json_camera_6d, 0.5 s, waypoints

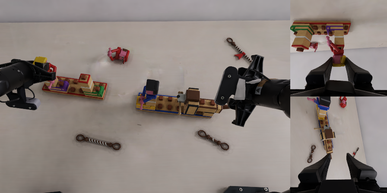R 222 -21 574, -17 -10 98, 26 -96 -5, 47. L -318 -90 660, 10 -36 93, -99 -16 5, 36. Camera 698, 0 -47 -88
{"right": {"position": [0.222, -0.021, 0.574], "rotation": [-0.950, -0.248, -0.191, 0.262, -0.964, -0.050], "gripper": 0.047}, "left": {"position": [-0.318, -0.090, 0.660], "rotation": [-0.129, 0.919, 0.372, -0.987, -0.156, 0.045], "gripper": 0.036}}

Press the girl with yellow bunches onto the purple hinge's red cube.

{"right": {"position": [0.222, -0.020, 0.574], "rotation": [-0.950, -0.247, -0.191, 0.261, -0.964, -0.049], "gripper": 0.048}, "left": {"position": [-0.323, -0.090, 0.656], "rotation": [-0.130, 0.918, 0.376, -0.986, -0.158, 0.043], "gripper": 0.000}}
